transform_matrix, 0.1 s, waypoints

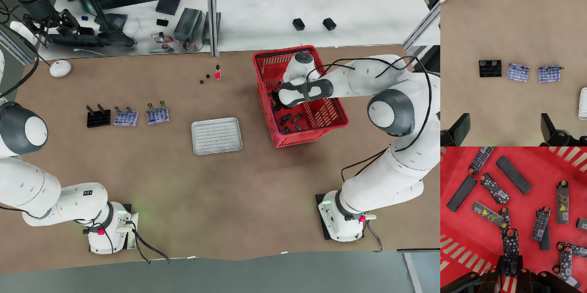R 505 -309 105, 2 5 -100, -74 -67 -5, 19. L 556 552 531, -1 -1 -100, 10 -99 1, 88. Camera -175 15 1166, 41 -1 -91, -5 -100 -1
right matrix: 0.673 -0.740 0.017 0.505 -0.739 -0.671 0.050 -0.309 -0.025 -0.046 -0.999 0.105; gripper: 0.019
left matrix: 0.994 0.105 -0.010 0.556 0.104 -0.994 -0.012 0.552 -0.011 0.011 -1.000 0.531; gripper: 0.088

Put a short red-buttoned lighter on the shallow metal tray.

right matrix: 0.669 -0.743 -0.008 0.491 -0.741 -0.668 0.064 -0.313 -0.053 -0.037 -0.998 0.115; gripper: 0.000
